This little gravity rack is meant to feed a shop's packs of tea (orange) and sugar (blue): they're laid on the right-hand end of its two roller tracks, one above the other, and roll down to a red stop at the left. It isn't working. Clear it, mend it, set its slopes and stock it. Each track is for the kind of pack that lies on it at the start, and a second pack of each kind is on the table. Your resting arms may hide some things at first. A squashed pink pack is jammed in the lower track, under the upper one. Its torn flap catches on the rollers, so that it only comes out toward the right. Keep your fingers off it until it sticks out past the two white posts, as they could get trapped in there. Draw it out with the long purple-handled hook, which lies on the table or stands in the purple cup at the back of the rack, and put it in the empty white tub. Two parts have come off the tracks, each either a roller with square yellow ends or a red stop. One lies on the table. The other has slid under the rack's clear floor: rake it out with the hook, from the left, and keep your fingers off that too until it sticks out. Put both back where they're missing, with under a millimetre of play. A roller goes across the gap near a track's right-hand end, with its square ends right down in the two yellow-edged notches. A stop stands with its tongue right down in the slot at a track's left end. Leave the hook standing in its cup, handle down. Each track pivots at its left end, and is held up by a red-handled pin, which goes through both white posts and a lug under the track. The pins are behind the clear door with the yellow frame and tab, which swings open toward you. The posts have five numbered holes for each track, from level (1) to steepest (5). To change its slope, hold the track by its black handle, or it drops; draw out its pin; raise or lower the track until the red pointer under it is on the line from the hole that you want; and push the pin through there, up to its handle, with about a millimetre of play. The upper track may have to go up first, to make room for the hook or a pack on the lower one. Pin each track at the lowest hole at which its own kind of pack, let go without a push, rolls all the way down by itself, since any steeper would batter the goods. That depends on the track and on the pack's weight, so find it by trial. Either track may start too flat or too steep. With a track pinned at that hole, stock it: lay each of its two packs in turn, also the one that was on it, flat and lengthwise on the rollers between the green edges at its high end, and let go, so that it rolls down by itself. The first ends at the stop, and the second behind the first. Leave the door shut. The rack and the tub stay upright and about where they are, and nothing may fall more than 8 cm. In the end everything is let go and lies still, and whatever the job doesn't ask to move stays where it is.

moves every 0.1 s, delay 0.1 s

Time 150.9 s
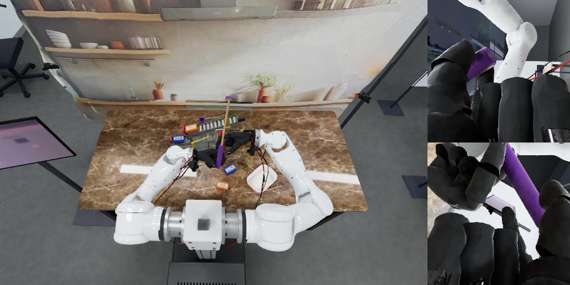C558 R516720380433481428573472438041e605730321 L511731368537442428593528526018e416753324

R506501507
R506501508
R505500507
R505500506
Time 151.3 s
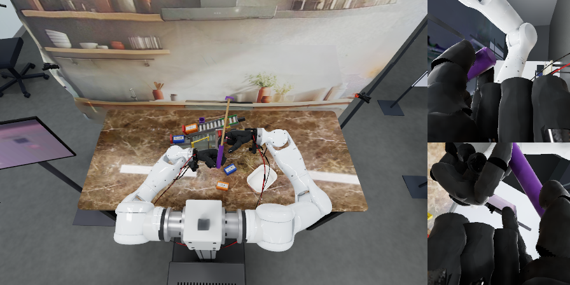C558 R518721382433481428574472438041e605730322 L511731368537442428593528526018e416753324

R505500505
R505501506
R503500504
R501499502
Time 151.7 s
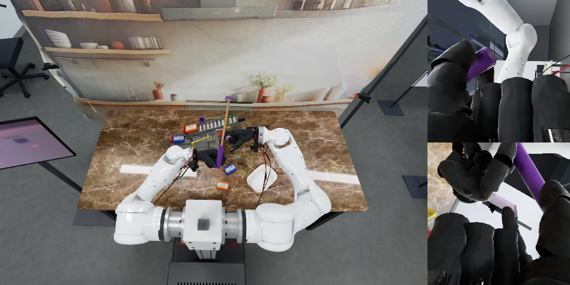C558 R520721385433481428573472438041e604730323 L511731368537442428593528526018e416752324

hold
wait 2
R502513507501505498500 L486502502504497503490
R504527513503510496500 L473505504507495506490
R505534515503512495500 L466505506508493507490
